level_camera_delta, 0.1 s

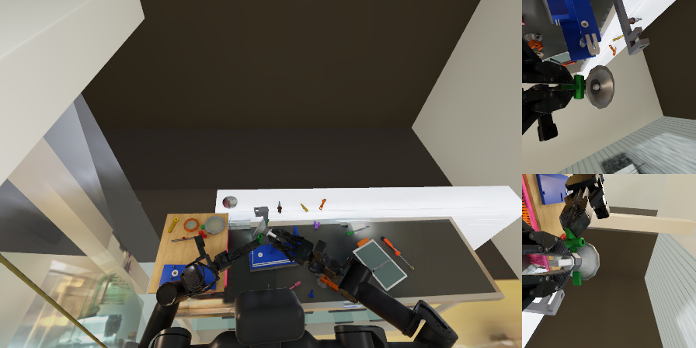R 62 907 522, -85 -3 52, 52 -11 85, 22. L -4 909 483, 86 0 52, 15 -95 -26, 8. Camera 1179, 1 73 68, 100 -2 0

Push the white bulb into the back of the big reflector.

R500500500500500500501 L498500503500499500492
